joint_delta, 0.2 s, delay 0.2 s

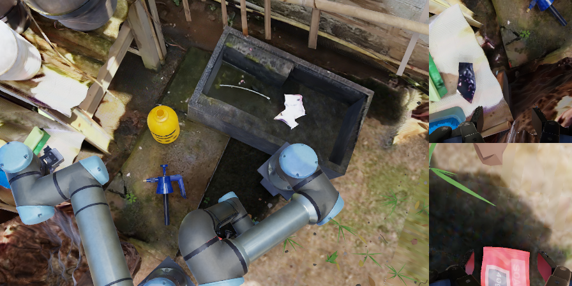R joints 168 -17 131 -207 -94 49, -43 64 -24, 6 3 -100, -50 87 0, 81. L joints 71 -93 106 -103 -80 -108, 490 328 538, 4 18 -98, -100 1 -4, 64. Camera 23 51 1727, 17 -16 -97, -69 -72 0

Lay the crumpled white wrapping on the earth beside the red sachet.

R368381598520582514501 L500500500500500500501
